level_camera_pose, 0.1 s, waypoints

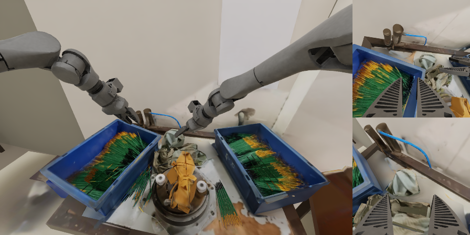R 58 501 635, -34 83 45, 88 10 47, 107. L -200 383 575, 31 85 41, 95 -25 -20, 35. Base. Camera 636, 1 53 85, 100 -2 0
R515625409466583545588510547107 L450596394531585541595475480035 B500500500

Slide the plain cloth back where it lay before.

R515626410465583544587511547109 L450596394532585541594474480036 B499500500
